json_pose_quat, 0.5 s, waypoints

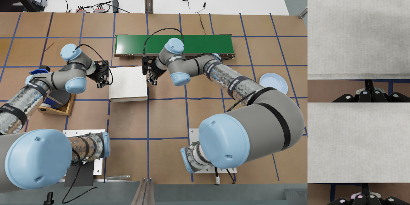R 392 -15 115, -2 36 -93, 100 7 0, 0. L 379 228 117, 2 -25 -97, -100 -7 0, 1. Camera -30 -29 987, 31 -1 -95, -1 -100 1
{"right": {"position": [0.392, -0.015, 0.115], "rotation": [0.134, -0.672, -0.717, -0.126], "gripper": 0.000}, "left": {"position": [0.379, 0.228, 0.117], "rotation": [0.087, 0.725, -0.677, 0.094], "gripper": 0.001}}

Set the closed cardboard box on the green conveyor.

{"right": {"position": [0.423, -0.018, 0.137], "rotation": [0.140, -0.661, -0.725, -0.130]}, "left": {"position": [0.413, 0.215, 0.137], "rotation": [0.088, 0.728, -0.673, 0.097], "gripper": 0.000}}
